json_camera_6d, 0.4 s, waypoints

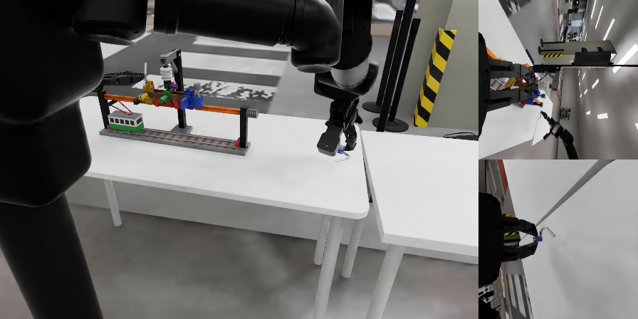R 320 -42 1050, 23 46 86, -84 -35 42, 16. L -326 -270 1100, 94 -15 30, 34 48 -81, 6. Camera 559, 1 -86 -50
{"right": {"position": [0.320, -0.042, 1.050], "rotation": [-0.495, 0.815, -0.300, -0.837, -0.354, 0.417], "gripper": 0.016}, "left": {"position": [-0.326, -0.270, 1.100], "rotation": [0.028, -0.863, -0.505, 0.337, 0.483, -0.808], "gripper": 0.006}}

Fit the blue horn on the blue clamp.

{"right": {"position": [0.267, -0.058, 1.037], "rotation": [-0.713, 0.672, -0.200, -0.680, -0.592, 0.433], "gripper": 0.000}, "left": {"position": [-0.312, -0.269, 1.098], "rotation": [0.021, -0.864, -0.504, 0.455, 0.457, -0.765], "gripper": 0.005}}
